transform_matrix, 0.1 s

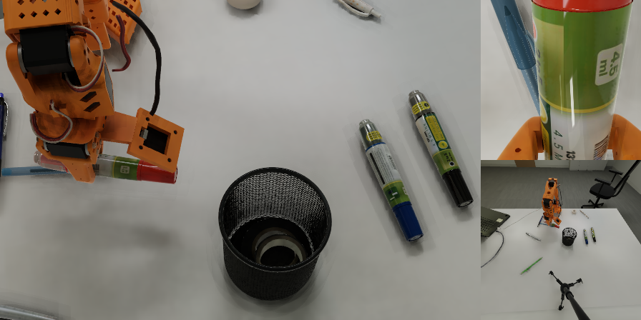R 185 -27 59, 2 0 -100, 92 -39 2, 20. Camera 477 33 581, -44 12 -89, 27 96 0
matrix: 0.391 0.920 0.021 0.185 0.921 -0.391 0.002 -0.027 0.010 0.019 -1.000 0.059; gripper: 0.020

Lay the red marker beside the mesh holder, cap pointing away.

matrix: 0.499 0.862 0.089 0.181 0.865 -0.502 0.019 0.032 0.061 0.068 -0.996 0.076; gripper: 0.009
